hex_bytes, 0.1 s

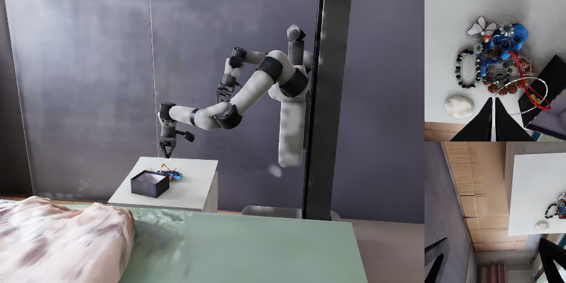R 42 562 2061, -31 95 2, -15 -3 -99, 90. L -188 728 1823, -7 100 0, 2 0 -100, 3. Camera 833, 0 34 94, 100 0 0

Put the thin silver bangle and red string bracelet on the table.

80080080080080080001B800800800800800800FFF
